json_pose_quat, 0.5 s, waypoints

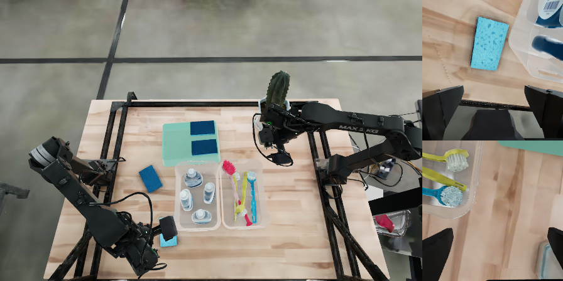R 81 -181 167, 5 32 -95, 98 19 12, 79. L -230 192 127, -3 -27 -96, 34 -91 24, 79. Camera -255 13 928, 42 1 -91, 0 -100 -1
{"right": {"position": [0.081, -0.181, 0.167], "rotation": [0.082, -0.622, -0.765, -0.141], "gripper": 0.079}, "left": {"position": [-0.230, 0.192, 0.127], "rotation": [0.130, 0.976, 0.170, -0.039], "gripper": 0.079}}

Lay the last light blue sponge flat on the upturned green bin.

{"right": {"position": [0.045, -0.234, 0.170], "rotation": [0.078, -0.580, -0.793, -0.167], "gripper": 0.080}, "left": {"position": [-0.245, 0.176, 0.048], "rotation": [-0.008, 0.990, 0.058, 0.130], "gripper": 0.080}}
